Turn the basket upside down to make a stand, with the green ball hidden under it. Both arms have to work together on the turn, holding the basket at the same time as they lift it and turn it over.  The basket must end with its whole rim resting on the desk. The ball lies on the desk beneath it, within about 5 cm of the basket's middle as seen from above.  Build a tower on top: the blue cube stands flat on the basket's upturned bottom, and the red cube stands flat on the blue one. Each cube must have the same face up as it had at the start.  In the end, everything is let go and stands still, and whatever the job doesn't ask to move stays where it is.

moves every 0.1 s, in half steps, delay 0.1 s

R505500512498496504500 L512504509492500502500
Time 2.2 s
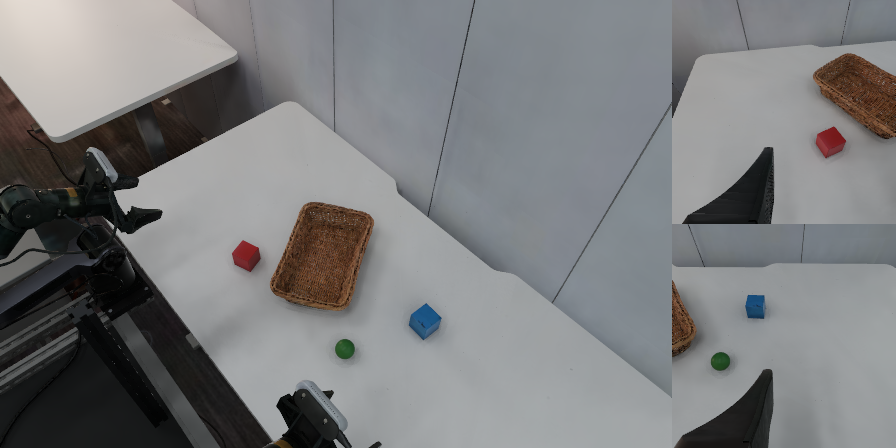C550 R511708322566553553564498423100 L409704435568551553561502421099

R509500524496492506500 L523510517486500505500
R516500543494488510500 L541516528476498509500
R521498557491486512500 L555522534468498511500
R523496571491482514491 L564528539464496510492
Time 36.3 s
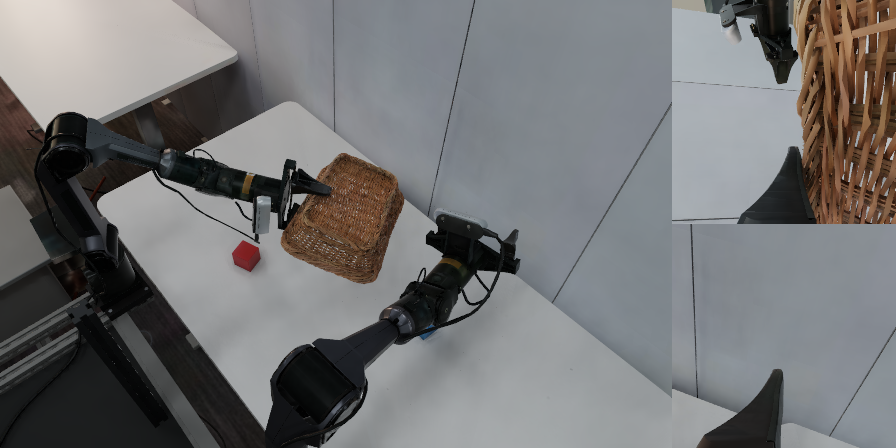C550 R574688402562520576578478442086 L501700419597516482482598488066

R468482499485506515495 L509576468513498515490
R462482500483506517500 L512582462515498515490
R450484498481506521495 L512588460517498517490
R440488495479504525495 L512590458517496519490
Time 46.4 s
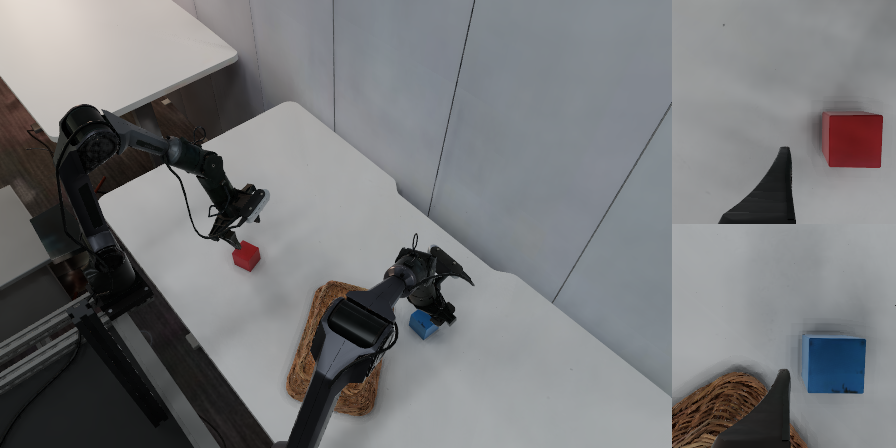C550 R555757400524596517564498423078 L451757449528596493455506411078

L479510483492502510500
L486506489494500506500
L490504494
L494504496
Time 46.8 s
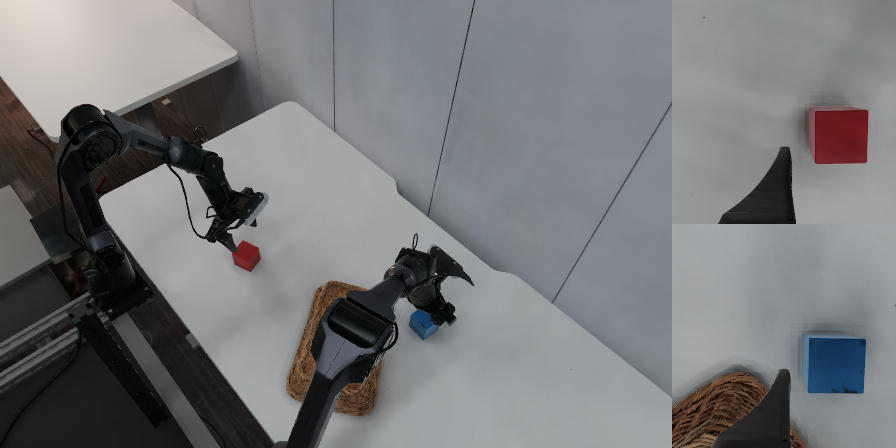C550 R555757400524596517564498423078 L449758448524596489454501411078

L496504498
hold
hold
hold
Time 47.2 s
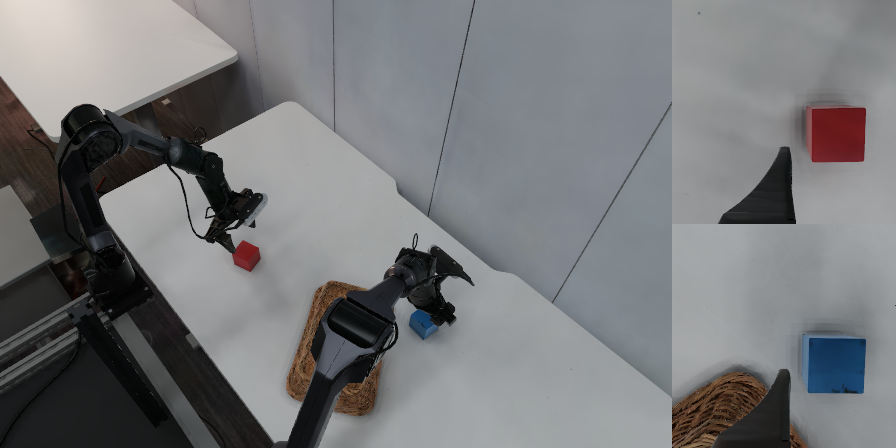C550 R555757400524596517564498423078 L448758448524597489455500411078

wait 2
R502516498500504500500
R506534496500506500500
R510554498
R512570501
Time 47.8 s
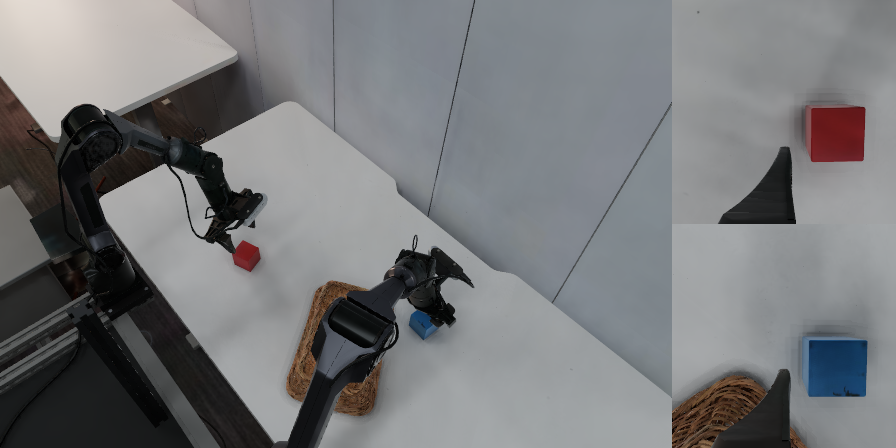C550 R556760400525595517562498422078 L448758448523597489455500411078

R510570502
R508564504
R506548504
R504538504
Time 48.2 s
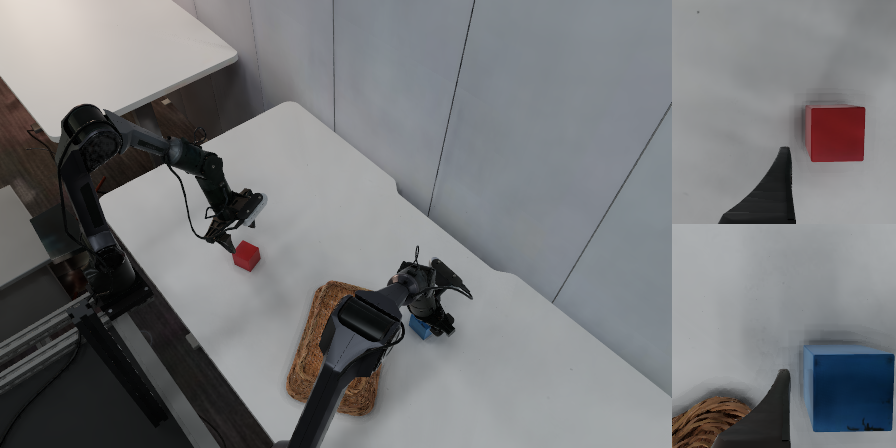C550 R557771400524596517562498421078 L448758448523597488455500411078

R502524502500502500487
R502514500500502500487
R502508500500500500494
R500506500
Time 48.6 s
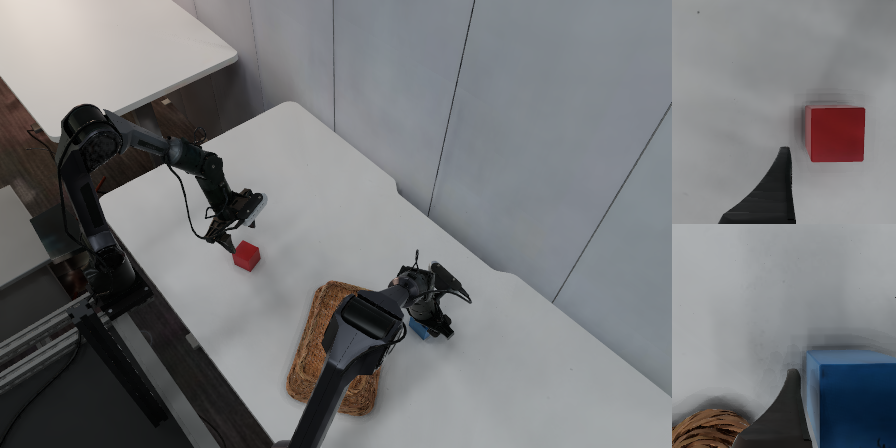C550 R557772401525595517561498421066 L448758447524596488455500411078

R500506498
R498506498
R500506498500500500460
R498504498500500500460
R500502500500500500460
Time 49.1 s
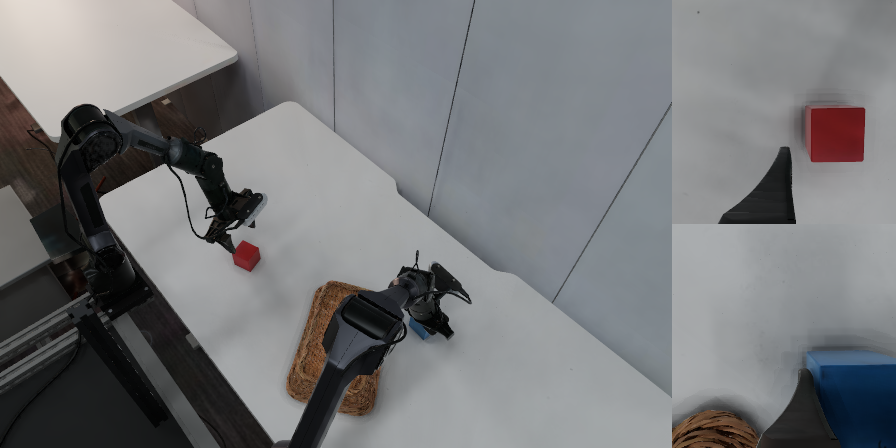C550 R557773401525595517561498421050 L448758447524596488455500411078

R500502498498500500460
R500502500498500500460
R500502500498500500460
R498494498
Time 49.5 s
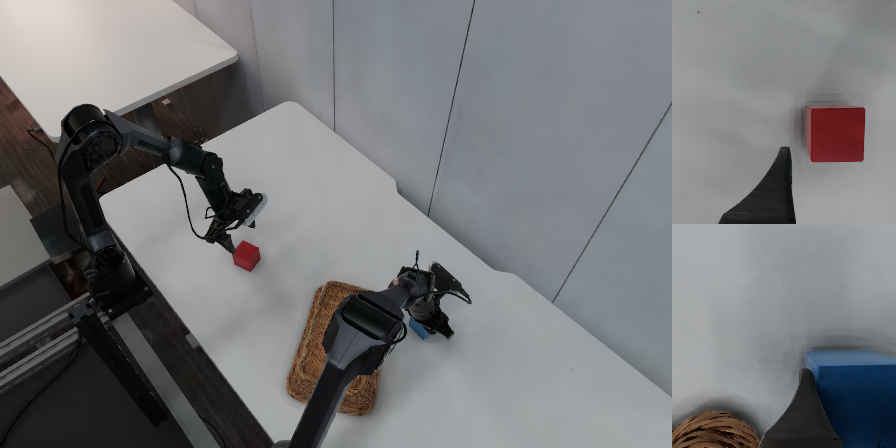C550 R557773401525595517561498421050 L448758447524596488455500411078

R498484498
R498462498
R498440498
R482420495500492500490
R468406499504484498490
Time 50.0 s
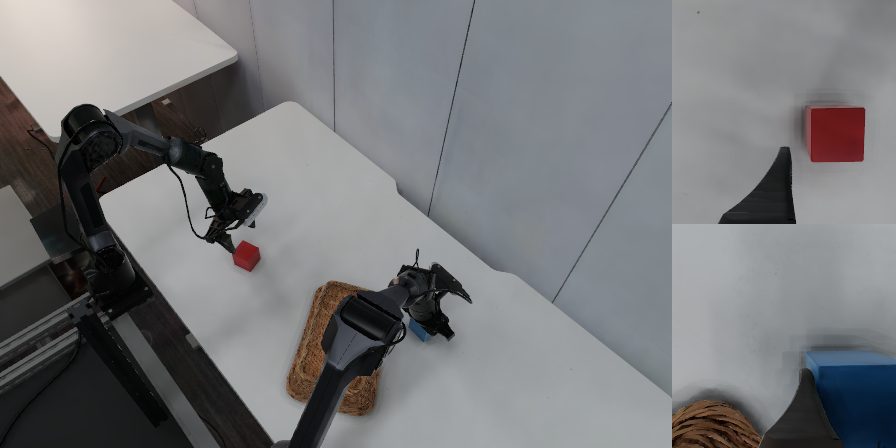C550 R557769398524596514562496421050 L448758447524596488455500411078

R440406495506474498490
R416416488504466500490
R404434488502464502490
R404446488502466502490
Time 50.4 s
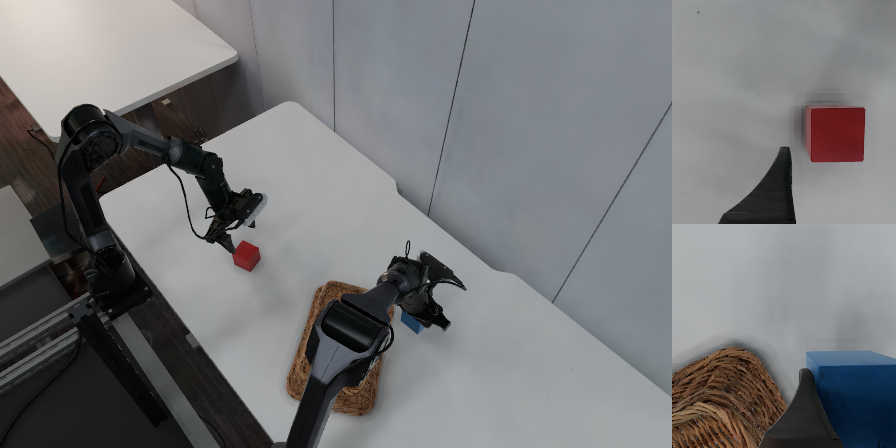C550 R547756396522596519573497432050 L448758447524596488455500411078

R408452490502468500490
R408460488502468500490
R410464488502468500490
R408468490504466500490
